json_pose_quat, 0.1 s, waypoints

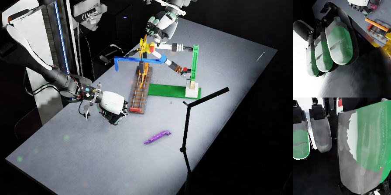R 361 -165 14, -18 48 -86, -94 -35 0, 29, tips 33 99 73, 35 45 78, 22 75 8, 38 73 -4, 53 71 -16. L 467 -2 369, 56 -81 17, -20 -33 -92, 28, tips 27 -100 79, 26 -46 81, 19 -74 16, 36 -73 4, 52 -73 -7. Camera 999 -866 1044, -40 59 -70, 83 56 0
{"right": {"position": [0.361, -0.165, 0.014], "rotation": [0.154, -0.793, 0.548, 0.218], "gripper": 0.029, "thumb": [0.033, 0.099, 0.073], "index": [0.035, 0.045, 0.078], "middle": [0.022, 0.075, 0.008], "ring": [0.038, 0.073, -0.004], "little": [0.053, 0.071, -0.016]}, "left": {"position": [0.467, -0.002, 0.369], "rotation": [0.095, -0.300, 0.570, -0.759], "gripper": 0.028, "thumb": [0.027, -0.100, 0.079], "index": [0.026, -0.046, 0.081], "middle": [0.019, -0.074, 0.016], "ring": [0.036, -0.073, 0.004], "little": [0.052, -0.073, -0.007]}}

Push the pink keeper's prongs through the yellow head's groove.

{"right": {"position": [0.361, -0.166, 0.014], "rotation": [0.156, -0.791, 0.551, 0.216], "gripper": 0.035, "index": [0.035, 0.046, 0.077]}, "left": {"rotation": [0.094, -0.298, 0.571, -0.759], "gripper": 0.034, "thumb": [0.027, -0.099, 0.079], "index": [0.026, -0.047, 0.080]}}
